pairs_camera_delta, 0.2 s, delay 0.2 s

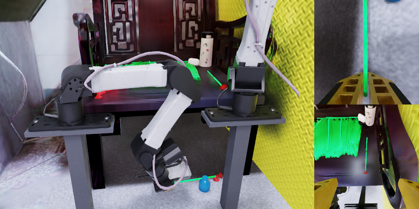R 254 -363 812, -5 60 80, 100 -3 8, 94. L 41 293 898, 32 58 75, 22 72 -66, 4. Camera 638, 0 -92 -39

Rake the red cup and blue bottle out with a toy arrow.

R: position x=+0 y=+0 z=+0 rotation rx=+0.1 ry=+0.0 rz=+0.0 | L: position x=+5 y=-26 z=-18 rotation rx=+1.2 ry=-2.6 rz=-8.7 grip=-4
